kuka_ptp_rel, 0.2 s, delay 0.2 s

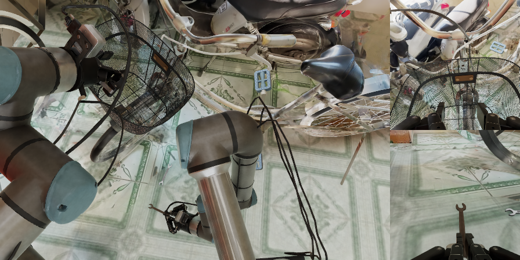R joints 104 -17 123 -58 55 -34, 289 63 42, 40 69 -61, 88 -48 3, 8. L joints 50 -112 112 -136 -82 -159, 489 123 805, 63 -34 -69, -71 -61 -35, 50. Camera 57 -24 1304, 45 -4 -89, -6 -100 2

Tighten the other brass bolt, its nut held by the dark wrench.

R: PTP_REL {A1 -0.02, A2 0.40, A3 -0.29, A4 -0.12, A5 0.06, A6 -0.08}
R: GRIP(0.2)
L: GRIP(50.2)
